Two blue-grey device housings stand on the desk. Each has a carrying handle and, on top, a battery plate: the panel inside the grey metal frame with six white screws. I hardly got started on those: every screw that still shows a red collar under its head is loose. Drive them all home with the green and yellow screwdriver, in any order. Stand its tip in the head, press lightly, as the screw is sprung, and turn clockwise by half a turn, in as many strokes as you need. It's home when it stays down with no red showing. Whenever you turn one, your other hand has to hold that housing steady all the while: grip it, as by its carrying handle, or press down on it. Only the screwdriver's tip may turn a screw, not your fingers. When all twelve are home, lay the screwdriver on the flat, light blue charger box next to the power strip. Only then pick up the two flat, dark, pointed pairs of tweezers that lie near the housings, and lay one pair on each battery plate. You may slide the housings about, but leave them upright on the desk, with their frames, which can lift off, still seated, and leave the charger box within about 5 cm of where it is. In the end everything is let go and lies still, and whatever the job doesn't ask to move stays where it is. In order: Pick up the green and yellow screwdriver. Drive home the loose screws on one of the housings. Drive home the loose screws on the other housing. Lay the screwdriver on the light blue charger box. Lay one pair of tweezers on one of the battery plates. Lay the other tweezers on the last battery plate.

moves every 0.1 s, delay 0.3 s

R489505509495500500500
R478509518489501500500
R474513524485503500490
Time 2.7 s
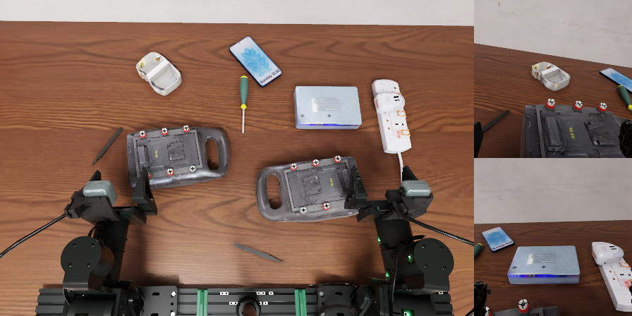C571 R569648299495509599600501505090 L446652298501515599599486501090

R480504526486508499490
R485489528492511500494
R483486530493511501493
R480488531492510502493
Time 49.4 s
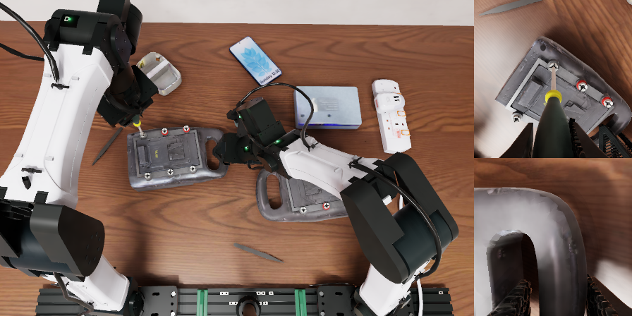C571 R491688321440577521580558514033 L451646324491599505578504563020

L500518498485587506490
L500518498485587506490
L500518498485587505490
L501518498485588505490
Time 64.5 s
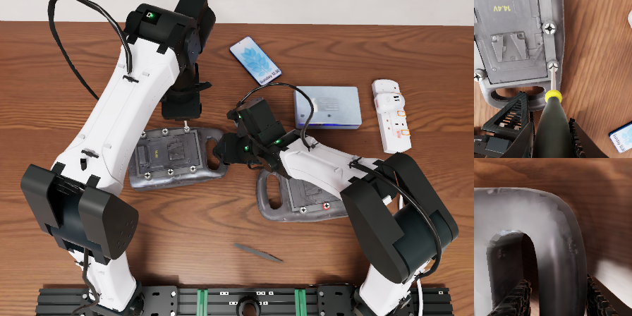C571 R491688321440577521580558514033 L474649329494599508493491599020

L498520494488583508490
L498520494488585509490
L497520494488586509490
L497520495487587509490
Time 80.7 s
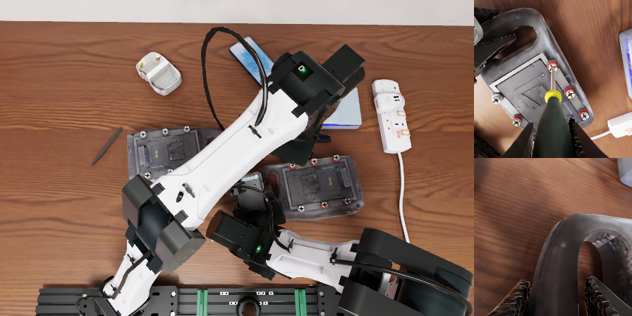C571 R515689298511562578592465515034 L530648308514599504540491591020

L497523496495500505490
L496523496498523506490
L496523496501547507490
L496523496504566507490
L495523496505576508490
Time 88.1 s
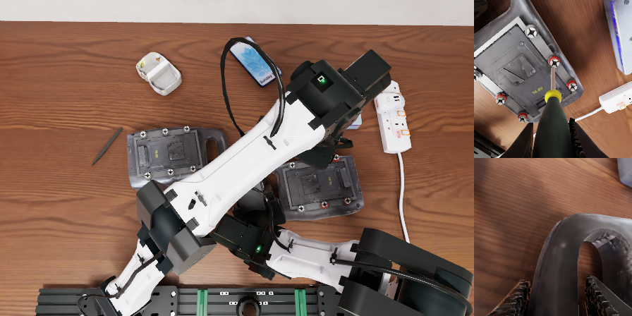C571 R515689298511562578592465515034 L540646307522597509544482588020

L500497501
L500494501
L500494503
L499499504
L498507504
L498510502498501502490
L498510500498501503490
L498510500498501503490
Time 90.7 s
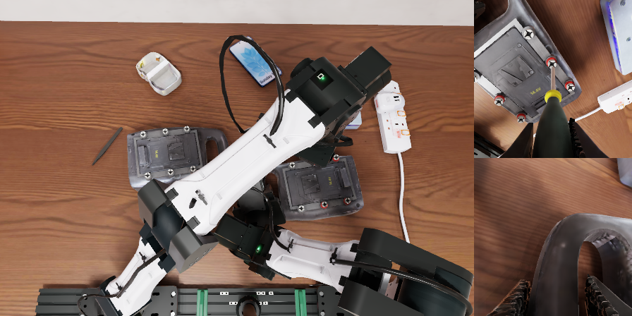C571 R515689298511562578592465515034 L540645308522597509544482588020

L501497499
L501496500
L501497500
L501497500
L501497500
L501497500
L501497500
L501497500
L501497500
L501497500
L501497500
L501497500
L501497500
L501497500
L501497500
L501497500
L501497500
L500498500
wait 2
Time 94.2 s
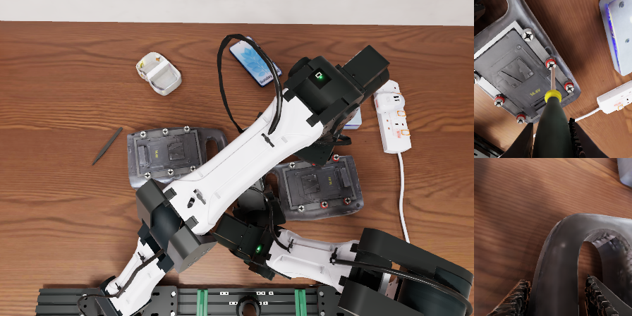C571 R515689298511562578592465515034 L540645308522597510544481588020

L500502500499499501490
L500504500
L501505501
L501507501499499502490
L501510501
L501512502498499503490
L501515501497500503490
L502517502497500504490
L502525502496500505490
L502533502495500506490
L500535501495500507490
L499535500494500507490
L499531500500523508490
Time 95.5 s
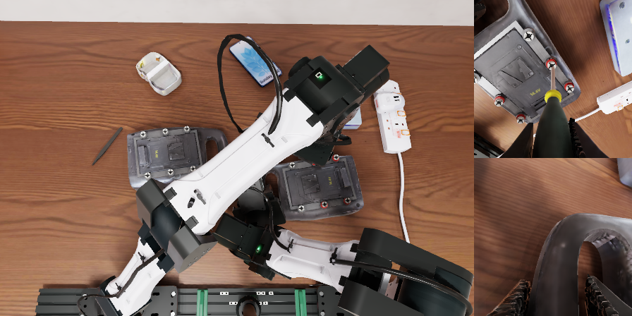C571 R515689298511562578592465515034 L539645308522597509544482588020

L498529499505546510490
L497527498509566512490
L496525498511576513490
L496525499512581513490
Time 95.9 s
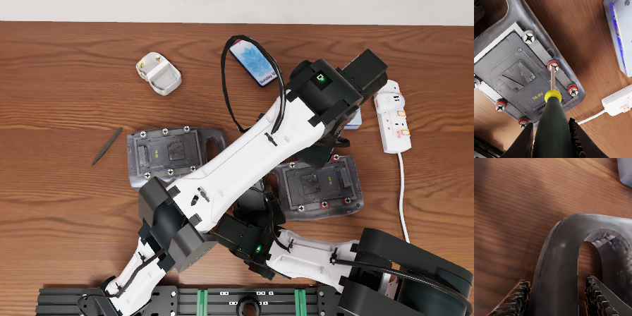C571 R515689298511562578592465515034 L540648308521597508552482584020

L495525499513583513490
L496525499513585513490
L496525499513585513490
L496525500513586513490
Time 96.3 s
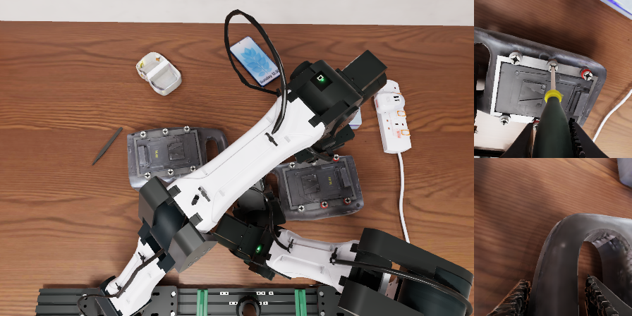C571 R515689298511562578592465515034 L540648308521597508593478529020

L496525500513586513490
L496525500513586513490
L496524500513586513490
L497524500513586512490
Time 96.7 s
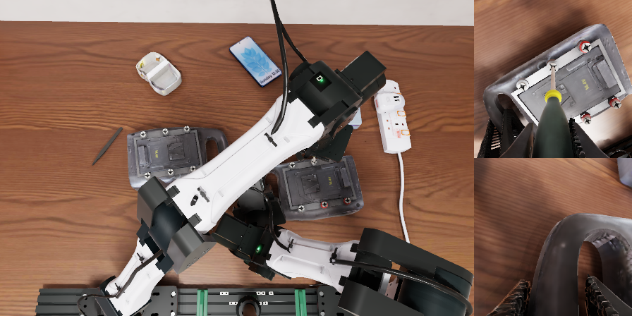C571 R515689298511562578592465515034 L540648307520598508590485459020

L497524500513586512490
L498524499513586512490
L499524498512586512490
L499524498512586512490
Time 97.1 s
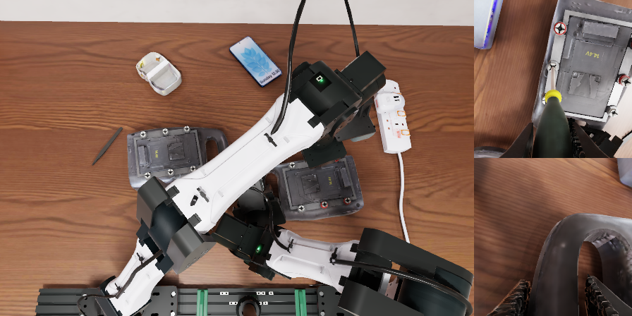C571 R515689298511562578592465515034 L539649307520598509521505402020

L499524498512586512490
L499524498509576512490
L499524498507566511490
L499511497506544506490
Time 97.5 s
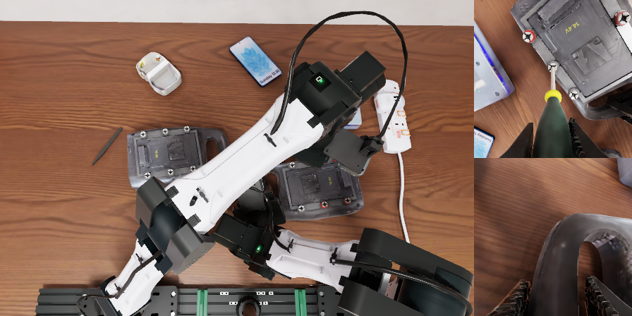C571 R515689298511562578592465515034 L538649307520597510443520420020

L498499496505527502490
L497487495504514498490
L496475494505508495490
L509480496504504494490
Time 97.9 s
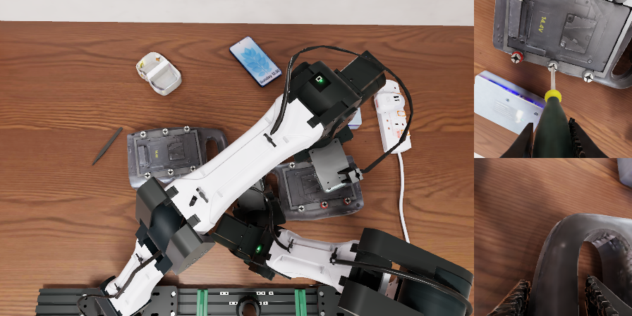C571 R515689298511562578592465515034 L538648308521597511409523464020

L520490497502501494490
L521502500500500497490
L524508500499499498490
L523516502498498499490
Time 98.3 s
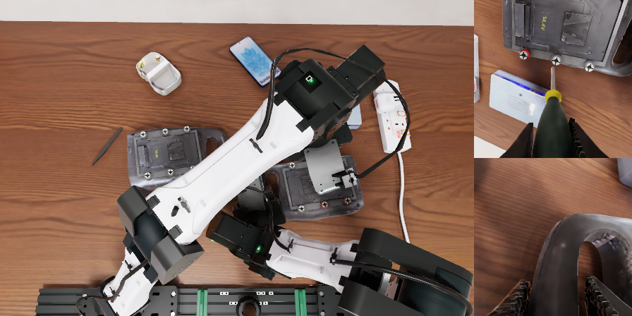C571 R515689298511562578592465515034 L537641307525596514408528475020

L521519502497498500490
L519518502497498500490
L518515502
L517515501498498500490
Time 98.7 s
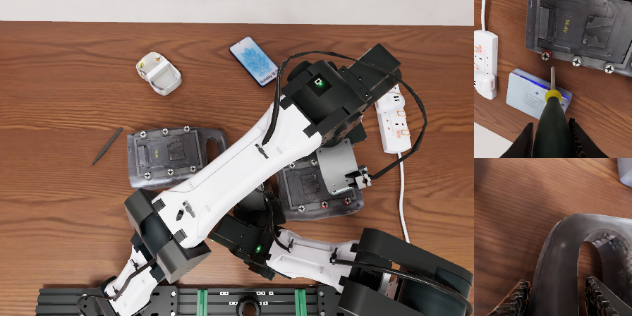C571 R515689298511562578592465515034 L543639306530594517409533475020

L513515501490476497490
L509516501482454494490
L506516502476437491490
L505516502473428489490
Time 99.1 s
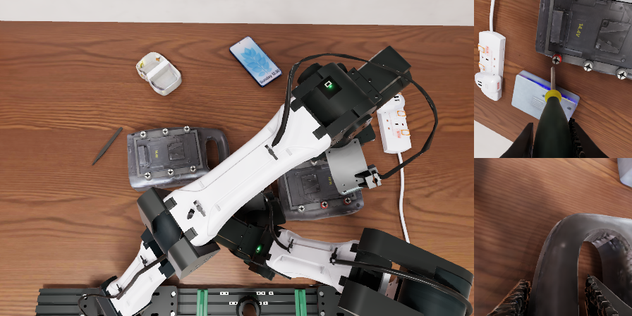C571 R515689298511562578592465515034 L547639307532593517411536472020

L505516502472424489490
L505517501471422488490
L506516501471421488490
L505517501470420488490
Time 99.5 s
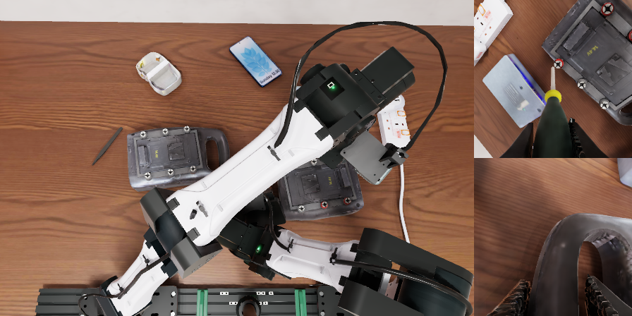C571 R515689298511562578592465515034 L547639306532593517445533424020

L505517502470420488490
L505516502470420488490
L506516502470420488490
L506516502470420488490
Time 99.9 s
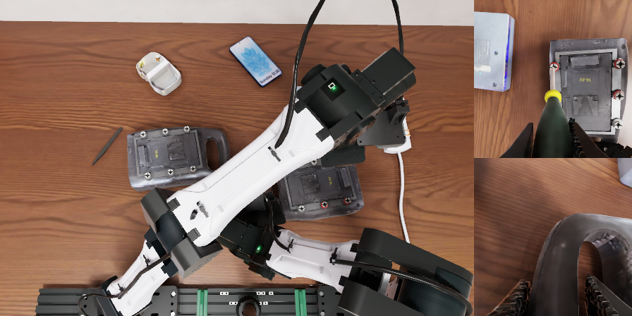C571 R515689298511562578592465515034 L548639306531593517518512402020

L506516502471420488490
L505516502471420488490
L505516502470420488490
L505516502470420488490
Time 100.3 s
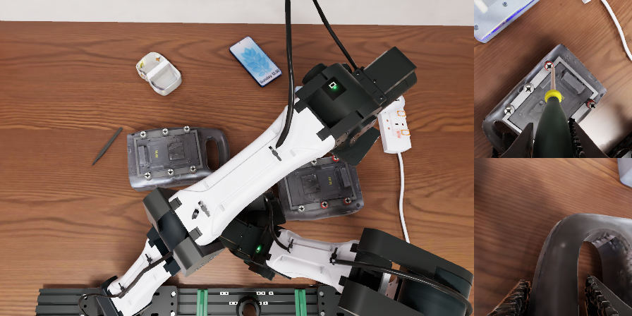C571 R515689298511562578592465515034 L549639306531594517581483444020

L505516502470420488490
L505517502470420488490
L505520503476436491490
L505523503482453494490
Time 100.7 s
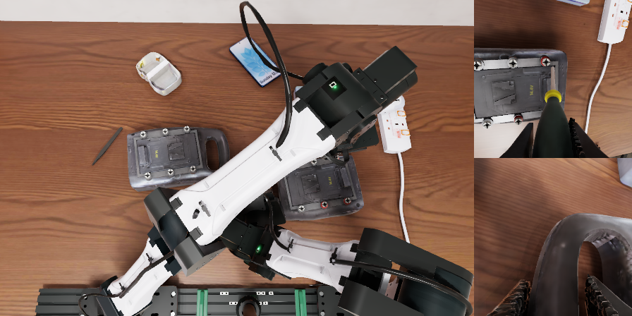C571 R515689298511562578592465515034 L549638307532593516591465522020

L503525503487468497490
L500519501491481500490
L500508500495489500490
L501503500498494500490
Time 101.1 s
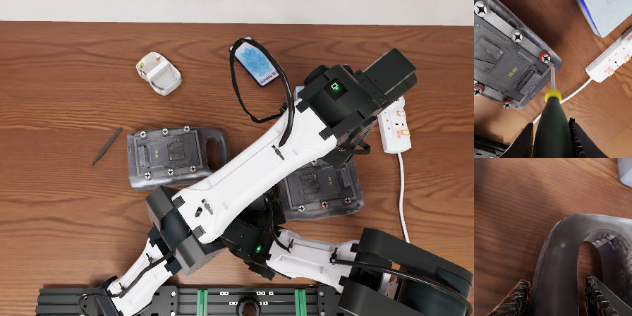C571 R515689298511562578592465515034 L550641308532594516557468576020

L501503500499497500490
L500503501
L500503501
L500503500
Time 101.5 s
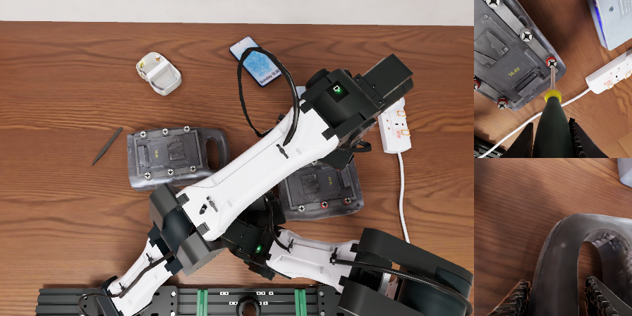C571 R515689298511562578592465515034 L550644308530594515547472584020

L500503501
L500503501
L500503500
L501503500
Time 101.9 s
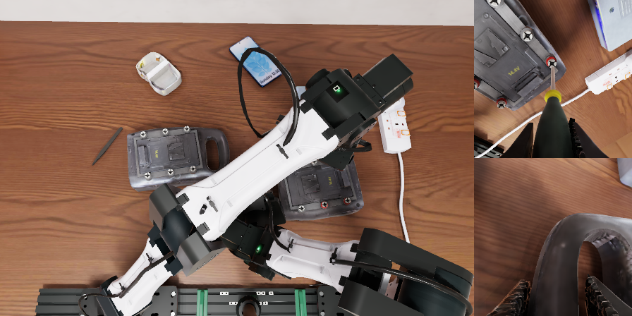C571 R515689298511562578592465515034 L550644308530594515546472584020

L501503500
hold
hold
L501503500
L501504500
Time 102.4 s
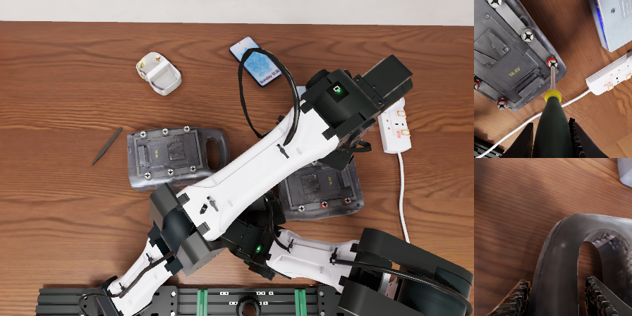C571 R515689298511562578592465515034 L550644308530594515546472584020

L500506500499500501490
L500506500
L501506500499500502490
L500508500
L501509501498500502490
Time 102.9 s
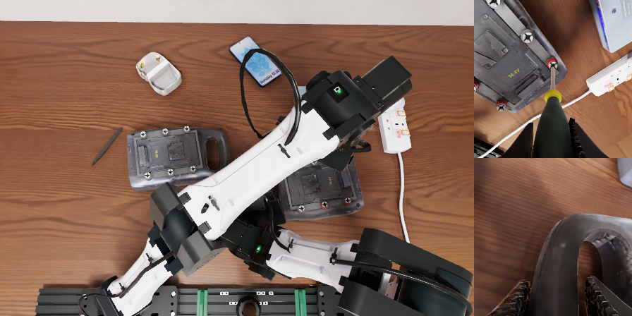C571 R515689298511562578592465515034 L550645308530594515546472584020

L502512501498500502490
L502521501497500504490
L501530501496500506490
L500532500496500506490
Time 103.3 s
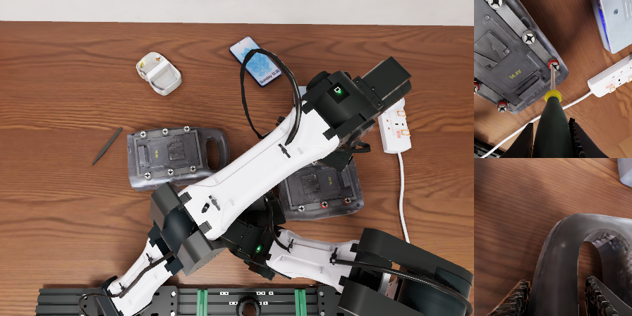C571 R515689298511562578592465515034 L550646308529595514546473584020

L498533498495500507490
L496529497502523510490
L496529497508545513490
L496529497514564516490
L496529497517574517490
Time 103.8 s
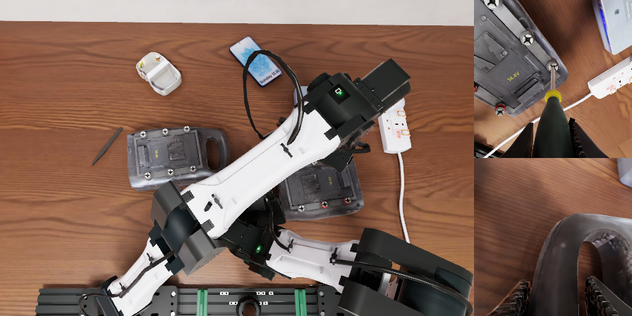C571 R515689298511562578592465515034 L550647308529595514548473584020

L496529497518580518490
L496529498519582518490
L496529498520583518490
L496529498520583519490
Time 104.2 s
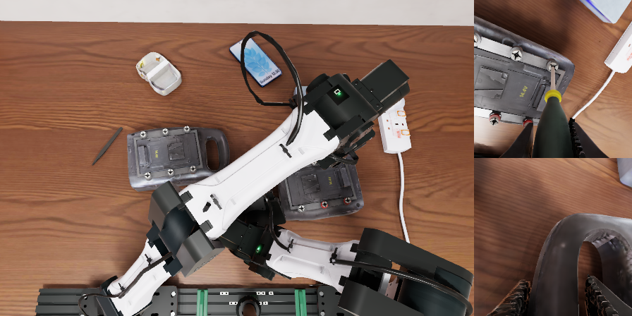C571 R515689298511562578592465515034 L551648308529595514585467541020

L496529499520584519490
L496529499520584519490
L496528499520584519490
L496528499520584518490
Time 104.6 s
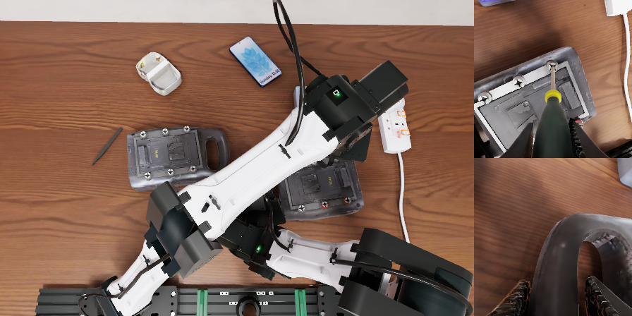C571 R515689298511562578592465515034 L550648307529595515590478463020

L496528499519584518490
L497528499519584518490
L498528499519584518490
L499528498519584518490
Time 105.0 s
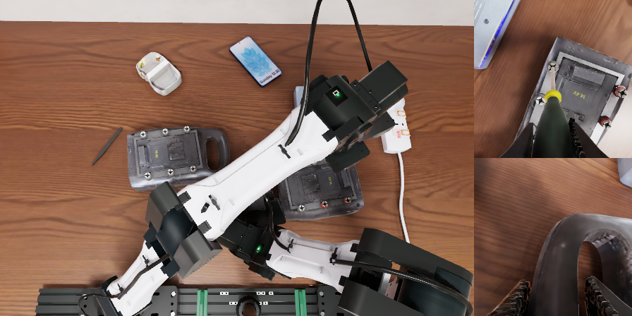C571 R515689298511562578592465515034 L549648307528595516537504407020

L499528497518584518490
L500528497518584518490
L500528496515575517490
L500528497512565515490
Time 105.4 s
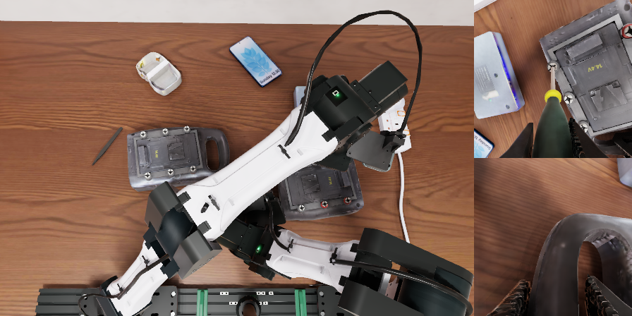C571 R515689298511562578592465515034 L549648307528594517469525408020

L499514496509544509490
L498501496507527503490
L495490494505515498490
L494477494506509494490
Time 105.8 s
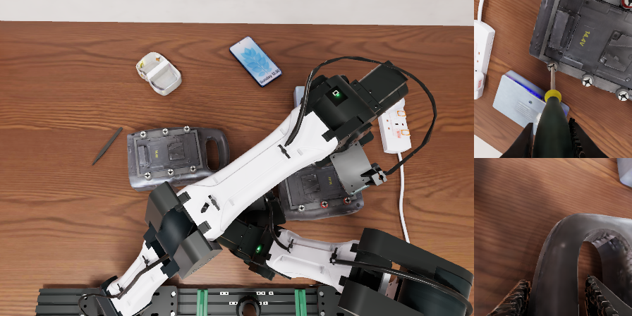C571 R515689298511562578592465515034 L548648308529594517413533465020

L499478480500500496490
L506481468495493498490
L510488459490487500490
L516489460490484499490
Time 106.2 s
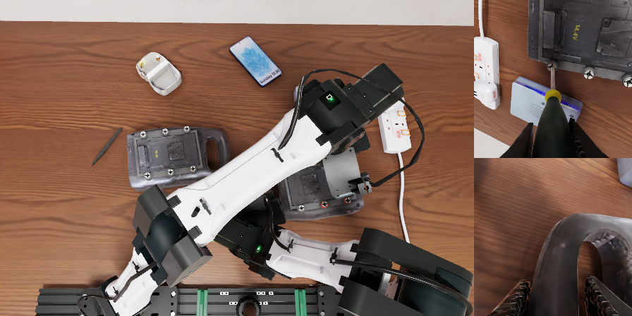C571 R515689298511562578592465515034 L547647307532593519408535480020

L514492472492484499490
L512500481492484500490
L509506485493486502490
L508507487493488503490
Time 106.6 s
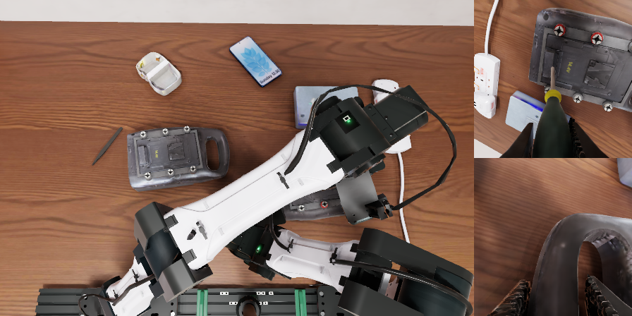C571 R515689298511562578592465515034 L549641293530594514410533470020

L508505488495490502490
L509504490496492501490
L506504492496493501490
L505504494497494501490
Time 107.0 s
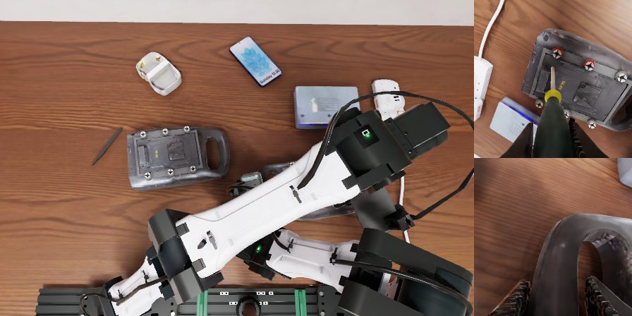C571 R515689298511562578592465515034 L551641287526596510414528457020

L504505497492473499490
L504505498486452497490
L504505500481434495490
L503505501479425494490
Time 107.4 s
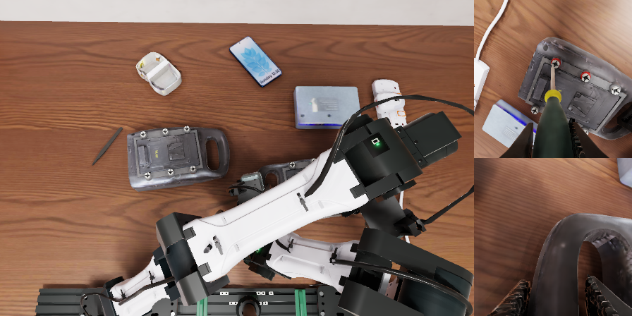C571 R515689298511562578592465515034 L553641284526596509418527450020

L503505501478421494490
L503505501477420493490
L503505501477419493490
L503506501477418493490
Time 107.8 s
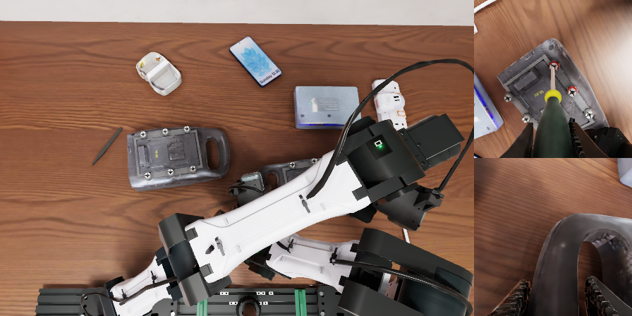C571 R515689298511562578592465515034 L553641283525596509453520414020

L503505501477418493490
L503505501477418493490
L504505501477418493490
L504505501477418493490
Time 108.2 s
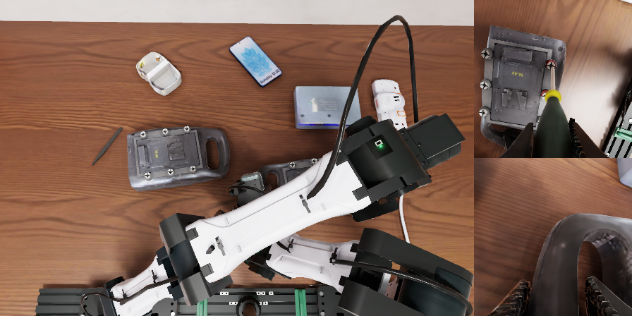C571 R515689298511562578592465515034 L554641283525597509539498408020

L503505501477418493490
L503505501477417493490
L503505501476417493490
L503505501476418493490
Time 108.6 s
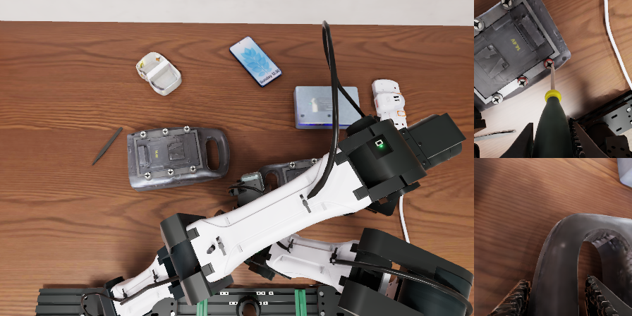C571 R515689298511562578592465515034 L555640284525596508592479466020

L503508501481435495490
L503511501486452497490
L503513501490468498490
L501512501494480500490
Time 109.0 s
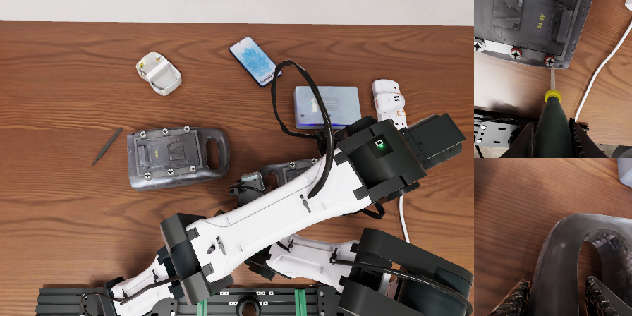C571 R515689298511562578592465515034 L555640285525596508589473537020

L499506500496489500490
L499500500498494500490
L499500500499497500490
hold
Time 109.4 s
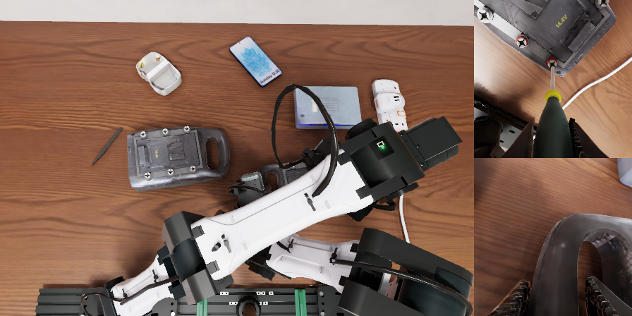C571 R515689298511562578592465515034 L555644285524597508565478572020

hold
L500500500
L500502500
L500504501
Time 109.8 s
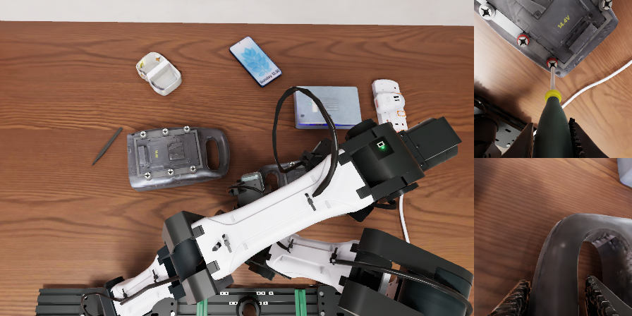C571 R515689298511562578592465515034 L555644285524597508563478575020

L500506501499500501490
L500505501
L501505500499500501490
L502508500499501502490
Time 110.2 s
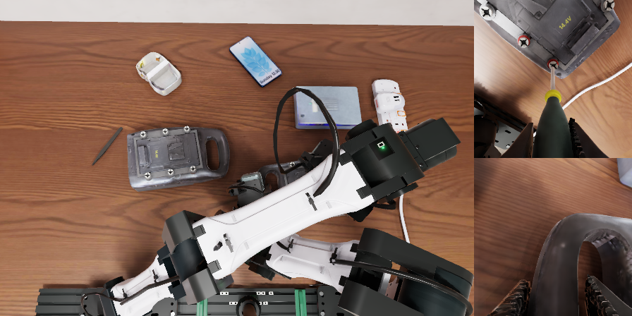C571 R515689298511562578592465515034 L555645285524597507562479575020

L502510500
L502518500498501504490
L501527500497501506490
L500529500497501507490
L499531499497501507490
L498528498502524509490
L496525498507547510490
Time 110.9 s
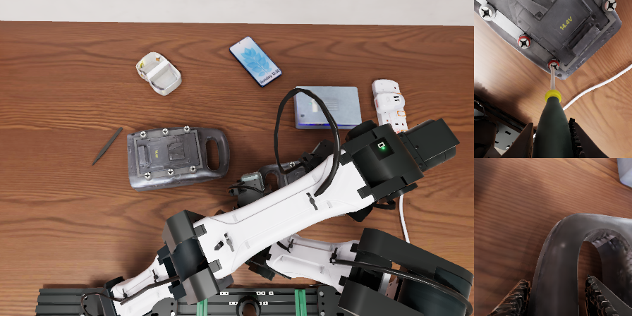C571 R515689298511562578592465515034 L556646285524597507562479575020

L495526498511566512490
L495526498514576512490
L495526499515581512490
L495526499516584513490
